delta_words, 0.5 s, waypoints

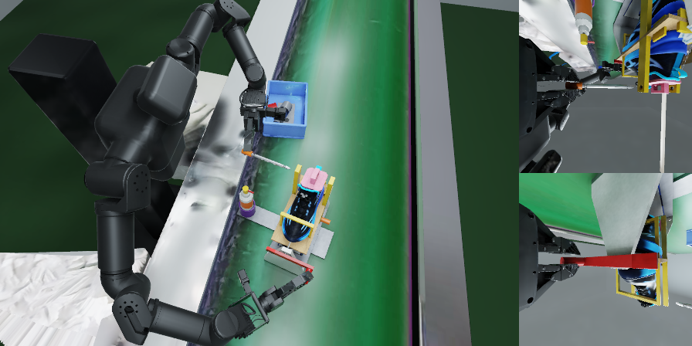R 148 1023 235, 86 0 51, -1 -100 0, 20. L -47 889 630, -10 0 -100, -2 -100 1, 18. Camera 1197, -1 86 52, 100 1 0

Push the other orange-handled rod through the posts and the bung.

R right 0 tipaway 0 close 20 L right 102 up 5 near 47 ccw 2 tipleft 1 close 18
